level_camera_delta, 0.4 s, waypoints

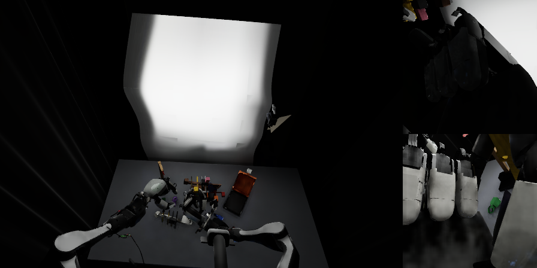R 4 976 516, -1 -4 100, 97 23 2, 19, tips 32 96 73, 33 51 79, 25 75 10, 40 75 -2, 55 74 -17. L -100 949 461, 96 26 -13, 19 -20 96, 38, tips 34 -105 70, 35 -42 73, 16 -73 11, 30 -72 -4, 44 -72 -18. Camera 1166, 2 73 68, 100 -3 0

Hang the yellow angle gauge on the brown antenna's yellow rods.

R498499511501500500482t500500500i500500500 L500500500500500500505t500501500i500500500
